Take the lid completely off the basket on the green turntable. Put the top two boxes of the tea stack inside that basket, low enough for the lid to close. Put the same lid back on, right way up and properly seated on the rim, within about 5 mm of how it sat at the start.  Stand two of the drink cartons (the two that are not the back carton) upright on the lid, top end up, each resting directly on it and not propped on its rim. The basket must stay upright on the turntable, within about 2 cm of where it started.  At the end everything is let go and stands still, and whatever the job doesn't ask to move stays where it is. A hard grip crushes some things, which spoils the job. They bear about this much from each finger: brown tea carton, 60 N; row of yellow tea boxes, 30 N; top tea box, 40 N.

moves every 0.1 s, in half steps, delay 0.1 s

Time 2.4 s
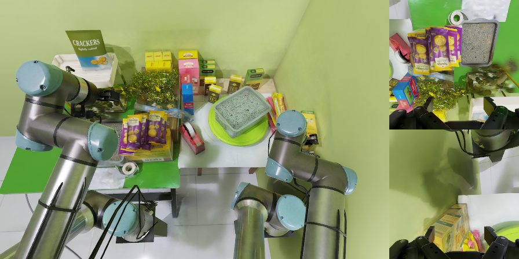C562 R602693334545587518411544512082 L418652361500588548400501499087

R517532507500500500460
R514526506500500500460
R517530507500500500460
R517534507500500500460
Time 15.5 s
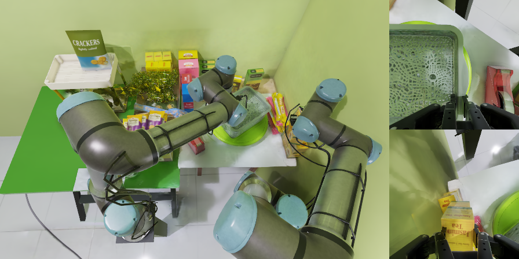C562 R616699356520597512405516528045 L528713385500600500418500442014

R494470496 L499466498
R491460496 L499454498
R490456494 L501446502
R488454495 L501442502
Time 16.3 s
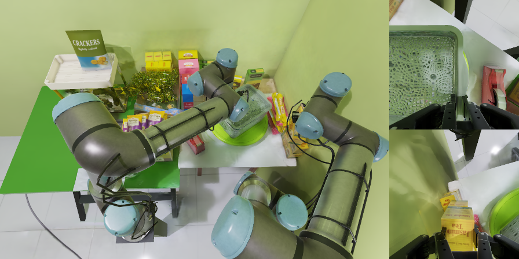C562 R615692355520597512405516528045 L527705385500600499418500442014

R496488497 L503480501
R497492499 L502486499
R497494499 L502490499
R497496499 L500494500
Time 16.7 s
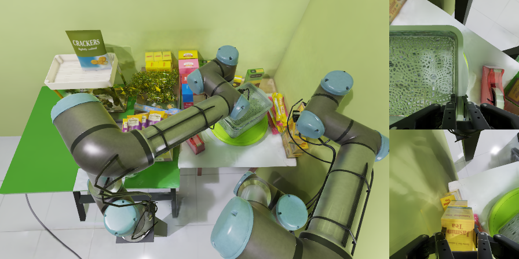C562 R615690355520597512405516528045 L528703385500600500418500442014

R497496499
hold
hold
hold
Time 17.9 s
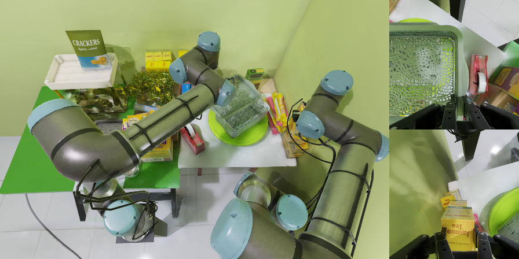C562 R614689355520597512405516528045 L505689391500600500419500442014

L313398507
L233358484
L289388481
L257374457
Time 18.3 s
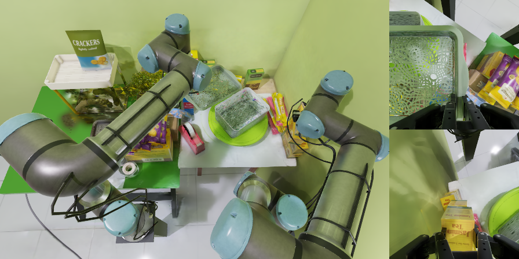C562 R614689355520597512405516528045 L479676392500600500418500442014

L321406460
L342418456
L394446466
L433466478
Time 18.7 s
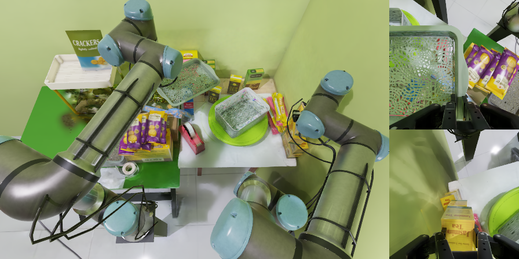C562 R614689355520597512405516528045 L457664387500600500418500442014

L462480488
L481488494
L491492496
L496496497
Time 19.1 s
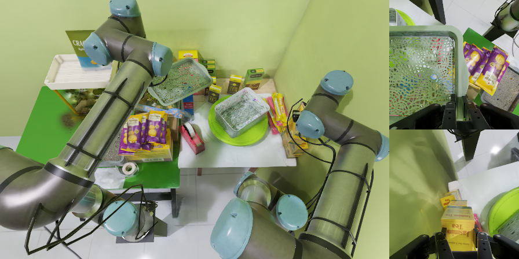C562 R614689355520597512405516528045 L453662386500600500418500442014

hold
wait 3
R488502520501488502490
R452510569503460505490
R392522633502418508490
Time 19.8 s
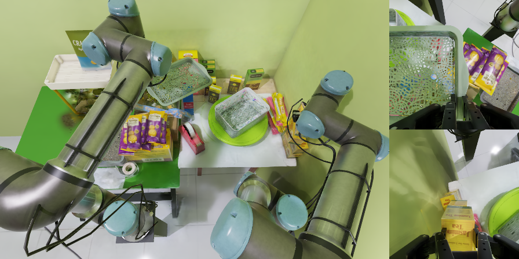C562 R614690356519597512405516525045 L453662385500600500418500442014

R323534687504380512490
R342530662504396509490
R297542671505382511490
R281548652505384511490
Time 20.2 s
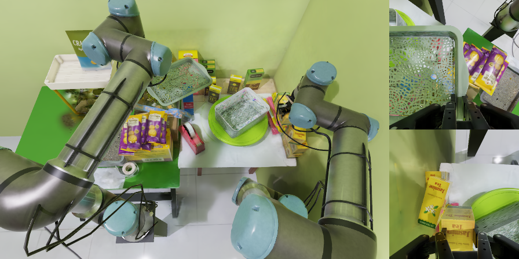C562 R596693376508598520402511483045 L453662385500600500418500442014

R323538616504408509490
R345534589505424506490
R397522554504452504490
R436512532504470503490
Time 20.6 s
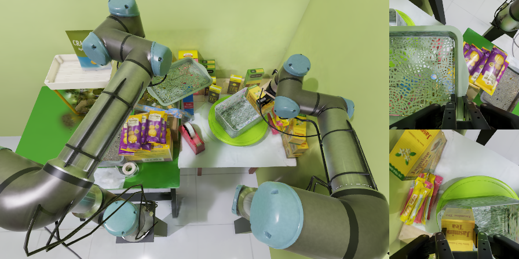C562 R576698389496597522415509448045 L453662385501600500418500442013

R463506516501484502490
R482502509500492500490
R491500504
R495500503
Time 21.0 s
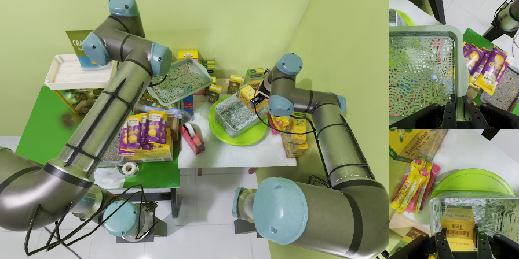C562 R571699391494597522418508443045 L453662385500600500418500442013

hold
hold
hold
hold
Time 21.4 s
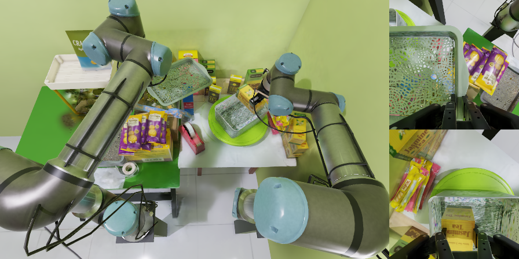C562 R571699391495597522419509442045 L453662385500600500418500442013

hold
R502510499
R502522499
R502534499503500501490
R502544499
R502550499
R500550500
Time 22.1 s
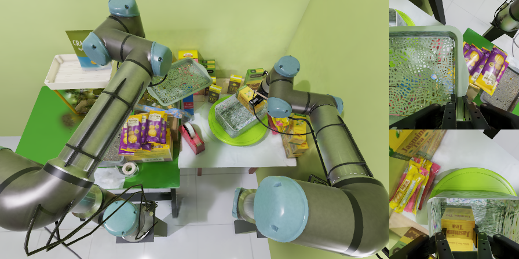C562 R571703391495597523419509443045 L453662385500600500418500442013

R500550500
R500550500
R502550499501498502490
R502550499
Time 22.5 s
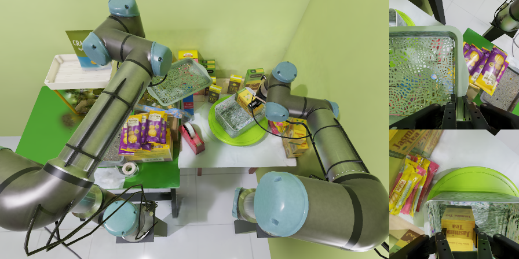C562 R571709392494597524419509443045 L453662385500600500418500442013

R502552499
R502550499
R502550499503500501490
R502550499
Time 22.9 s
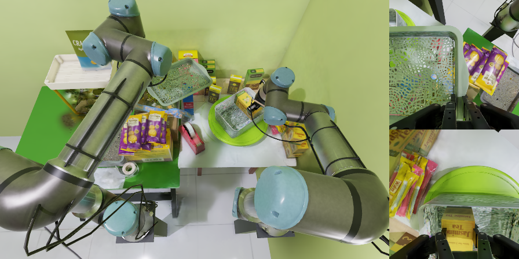C562 R571714392494597524419509442045 L453662385500600500418500442013

R500550500
R499552498
R499552498
R501550497501498502490
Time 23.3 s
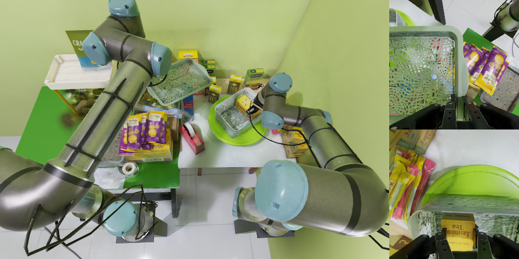C562 R571721392494597525419510442045 L453662385500600500418500442013

R501538497
R502526499
R502516499500500500517
R500510500500500500517
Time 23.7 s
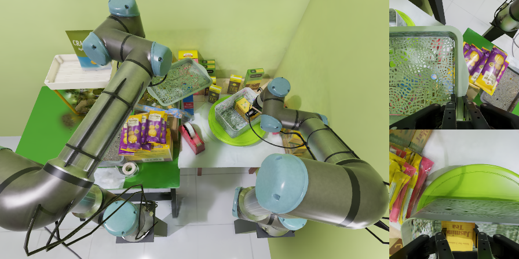C562 R571725392493597525419510442045 L453662385500600500418500442013

R500506500500500500517
R499504498500500500517
R499492498500500500516
R499478498
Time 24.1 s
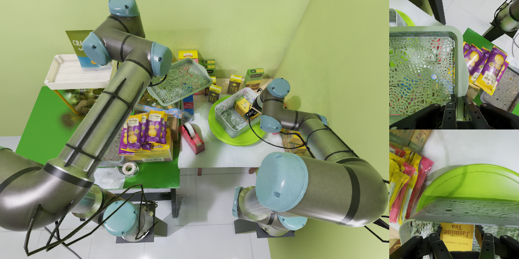C562 R571725392493597525419510442061 L453662385500600500418500442013

R499466498
R500454500
R500450500
R500448500
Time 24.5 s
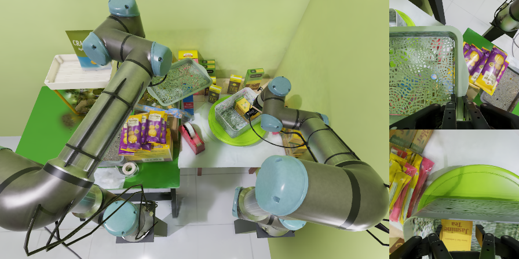C562 R571722391493597525419510442061 L453662385500600500418500442013

R500448500500500500510
R500448500500500500510
R500446500500500500510
R500446500500500500510
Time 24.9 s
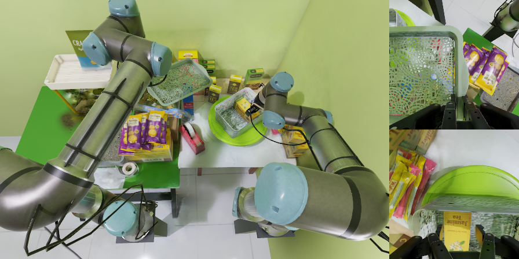C562 R571716391493597525419510442065 L453662385500600500418500442013

R500446500500500500506
R500448500
R500460500
R500472500
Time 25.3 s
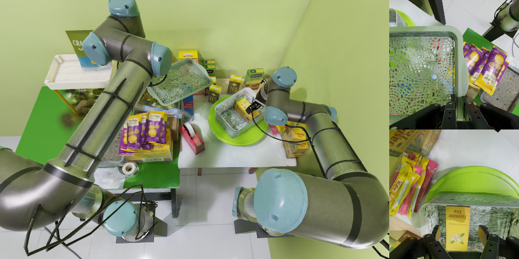C562 R571710391493597525419509442071 L453662385500600500418500442013

R500482500
R500488500
R500494500
hold
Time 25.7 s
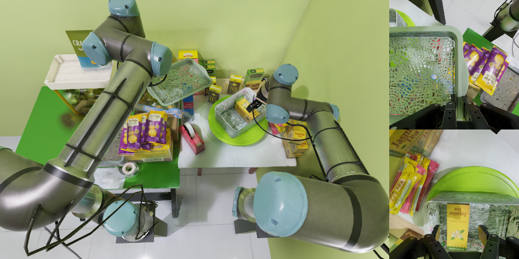C562 R571708391493597525419509442071 L453662385500600500418500442013

hold
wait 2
R526498489500512500500
R589488455496542497500
R668476402495582494500
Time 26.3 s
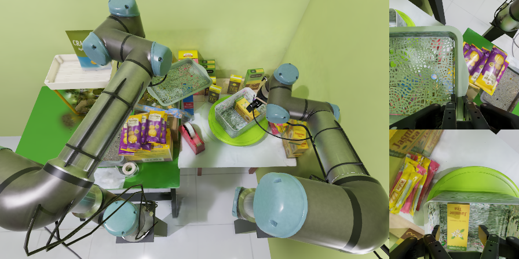C562 R573707391494597525418510444071 L453662385500600500418500442013

R730470339491622491500
R697476357491606491500
R701478321491622491500
R675484314493618490500
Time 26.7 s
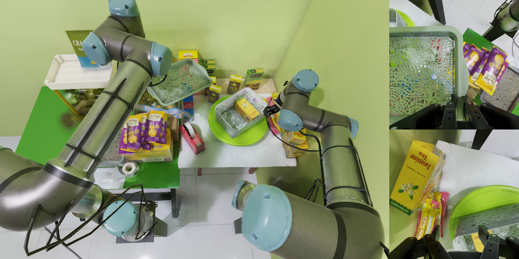C562 R598704375508597522402512483071 L453662385500600500418500442013

R644490332494604492500
R600494374495576494500
R558498419496548496500
R529500456496526497500
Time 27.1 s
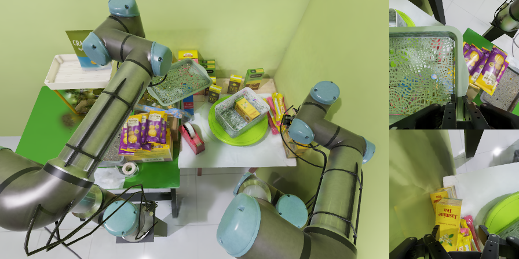C562 R614702357518597514404515522071 L453662385500600500418500442013

R513502478499514498500
R505502488500506500500
R502502495
hold
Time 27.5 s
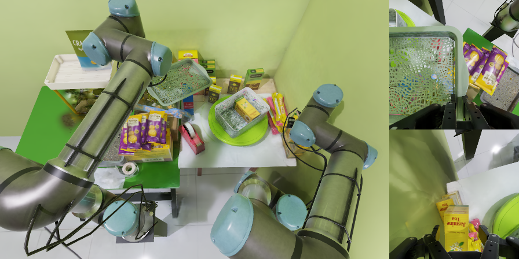C562 R615702354520597513405516528071 L453662385500600500418500442013

hold
hold
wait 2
R501512497500498500494
R503524496500496500494
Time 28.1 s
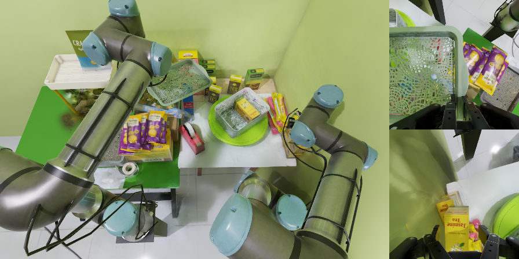C562 R615703354519597513405515528071 L453662385500600500418500442013

R504534494500494500494
R505540493500494500490
R506544495
R506546499
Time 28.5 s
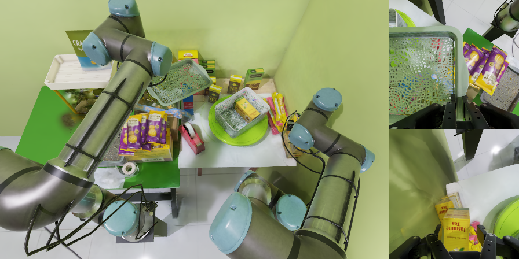C562 R616706353519597513405515526065 L453662385500600500418500442013

R504548503
R504548504
R503540505
R504540507
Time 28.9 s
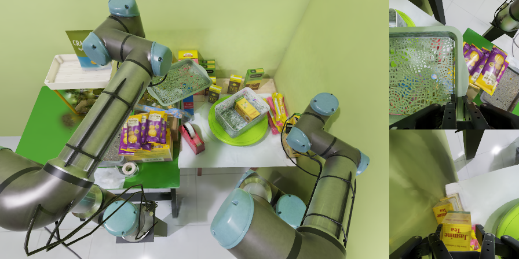C562 R616712353519597513404515525061 L453662385500600500418500442013

R502542508
R502544508
R502546508
R502540508
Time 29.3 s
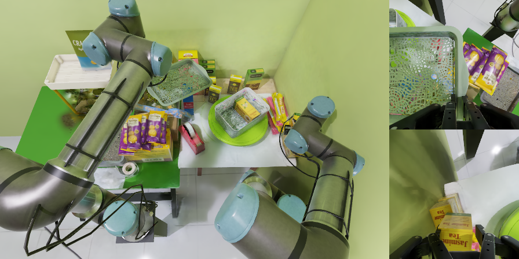C562 R616717354519597513404515525061 L453662385500600500418500442013

R503528505
R502518504
R501510502
R501506502
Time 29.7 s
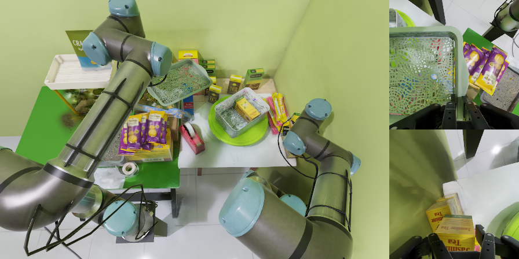C562 R617721355519597513404515525061 L453662385500600500418500442013

R500504500499500498489
R500502500499500498489
R498496501499500498489
R494488501
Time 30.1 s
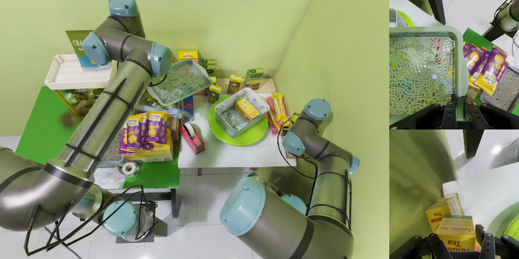C562 R617721355519597513404516525057 L453662385500600500418500442013

R494488501500500500492
R495488503
R496490502500500500494
R498492501500500500494
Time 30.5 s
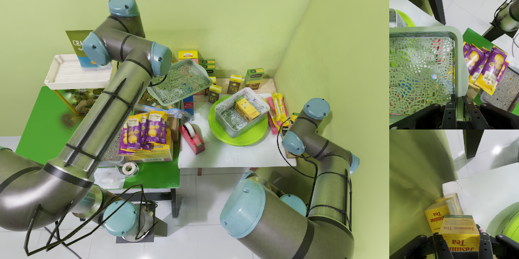C562 R616720355519597513404516525050 L453662385500600500418500442013

R500494500500500500495
R501494502
R497484499
R496474497
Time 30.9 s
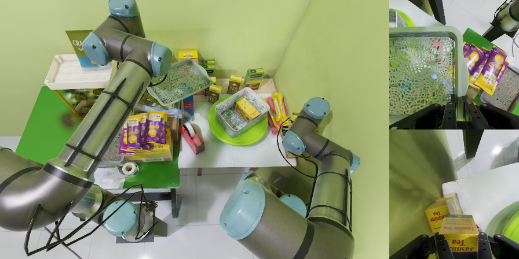C562 R616720355519597513404516525046 L453662385500600500418500442013

R494464496
R493458495
R490454494
R490454494
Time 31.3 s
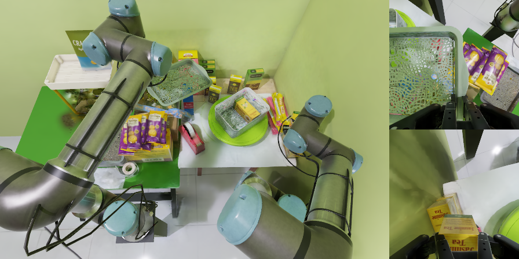C562 R615715355519597513404516525046 L453662385500600500418500442013

R490456494
R490456494
R490456494
R492454493
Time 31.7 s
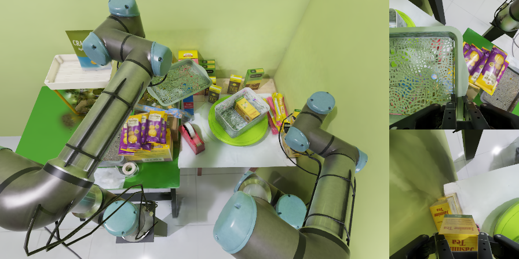C562 R614710354519597513404516525046 L453662385500600500418500442013

R492454493
R492454493
R490452494
R491456496
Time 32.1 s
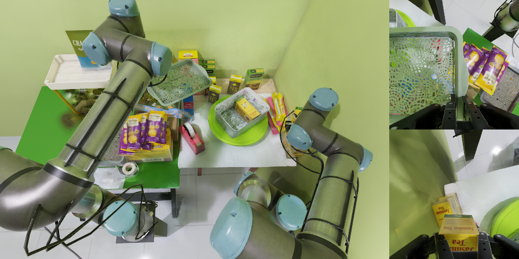C562 R613704353519597513404516525046 L453662385500600500418500442013

R494468496
R496480497
R497490499
R499496498
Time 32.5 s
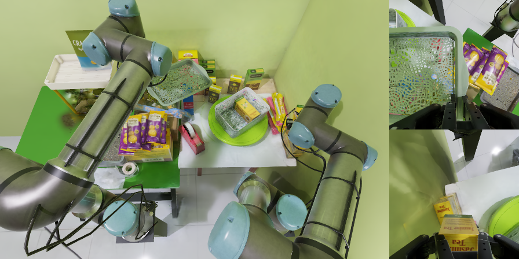C562 R612700353519597513404516525046 L453662385500600500418500442013

hold
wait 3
R489500510500492500500
R458498537497474504500
R410496574495448507500
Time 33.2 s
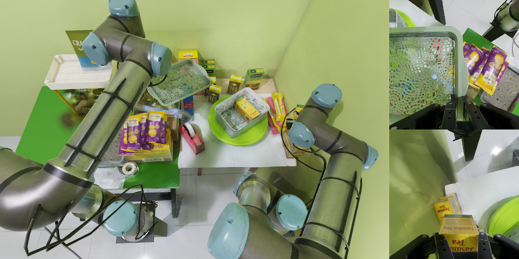C562 R611700353519597513404516523046 L453662385500600500418500442013

R351494608492420511500
R292498629489396514500
R320500606490412512500
R288506600488404513500
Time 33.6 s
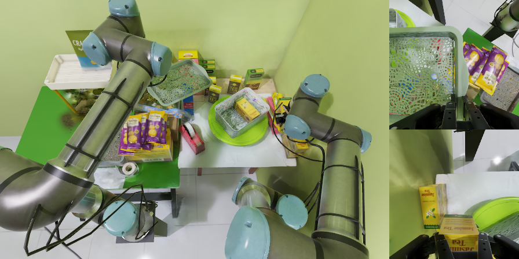C562 R594699366510598514401512490046 L453662385500600500418500442013

R274512584487404511500
R267514570487406511500
R298514552489422510500
R355512532492446506500
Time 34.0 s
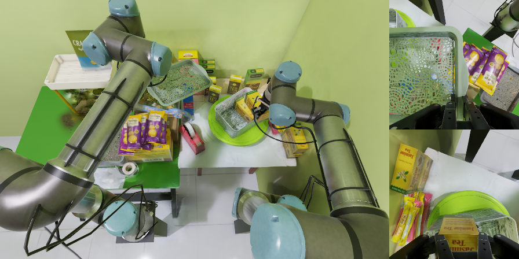C562 R568700376501599512412506453046 L453662385500600500418500442013

R410508516496466504500
R452506506496482502500
R477504503498492501500
R487502502
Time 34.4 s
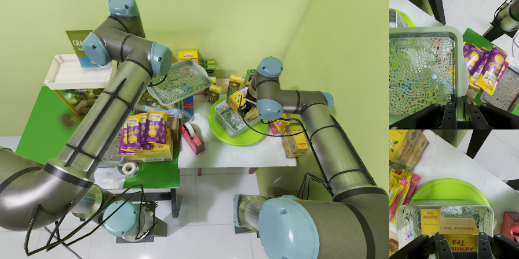C562 R558701378498600509419504442046 L453662385500600500418500442013

R494502501
hold
hold
hold
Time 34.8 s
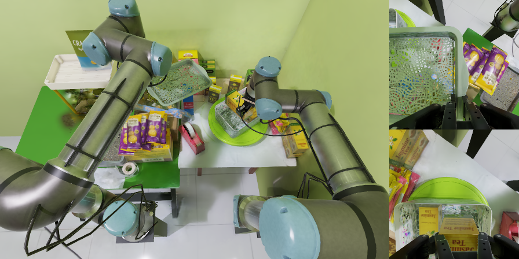C562 R557701378497600509419503441046 L453662385500600500418500442013

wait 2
R499510503
R497522504503500501500
R496526504
R496534504
R496540502
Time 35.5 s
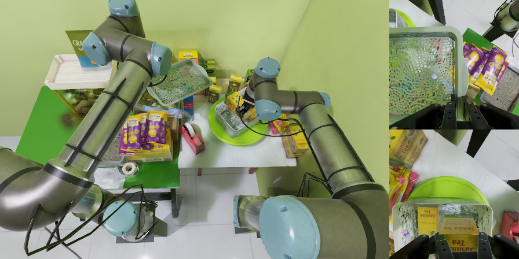C562 R556704378497599510419504441046 L453662385500600500418500442013

R498544501
R500548500
R500550500
R500550500
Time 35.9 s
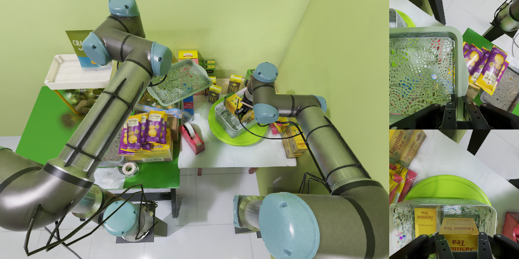C562 R556709379497599510419504441046 L453662385500600500418500442013

R500550500
R499550498
R499540498
R499540498
